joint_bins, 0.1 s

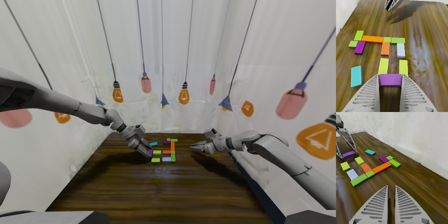R joints -79 -49 3 -128 29 -54 35, 363 -149 69, 51 57 -64, 75 -66 0, 15. L joints -46 52 154 -96 -62 -3 -39, 341 146 47, 3 -57 -82, -100 -6 1, 57. Base. Camera -122 25 585, 89 -1 -45, 0 -100 1

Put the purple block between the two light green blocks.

128 128 128 128 128 128 128 35 129 128 128 130 129 125 126 99 128 128 128
